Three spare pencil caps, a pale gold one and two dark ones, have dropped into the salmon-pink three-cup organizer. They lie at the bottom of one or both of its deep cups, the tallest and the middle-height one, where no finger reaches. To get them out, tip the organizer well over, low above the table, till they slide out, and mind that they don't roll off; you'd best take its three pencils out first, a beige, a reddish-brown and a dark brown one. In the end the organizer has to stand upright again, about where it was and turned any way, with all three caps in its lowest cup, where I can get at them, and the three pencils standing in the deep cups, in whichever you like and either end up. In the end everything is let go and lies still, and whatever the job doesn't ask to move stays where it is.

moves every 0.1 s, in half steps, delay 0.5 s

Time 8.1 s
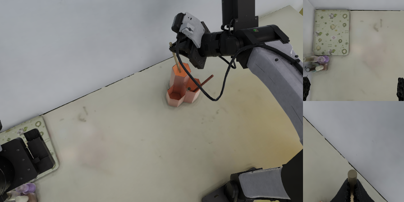C565 R512622344424556533529484594006 L439604267474586543588503547094

R501462486
R501460487506500502496
R500460489507500503496
R499466491507500503496
R498480493
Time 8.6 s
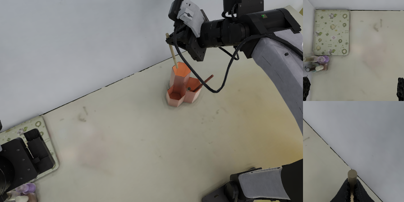C565 R510615342423556531528487595006 L439604267474586543588503547094

R499496497
R497504501
R499504502
R499504502
R499504502
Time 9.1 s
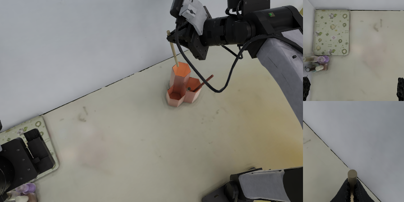C565 R510609341423554533529484594006 L439604267474586543588503547094

R499504502
R499504502
R499504502
R499504502
R499504502
R515496478498498493496
R531488454497496486496
R542478435498494482496
R554484422501492470496
R561502414501490460496
R551514436499492465496
R552538439496492460496
R552552437495490453496
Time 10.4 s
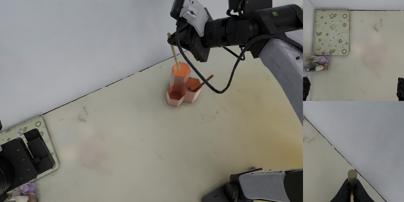C565 R511609336424558529526487596006 L439604267474586543588503547094

R544540448497490463496
R545550445497490458496
R547564441494488455496
R537558450496488462496
R540570451493488458496
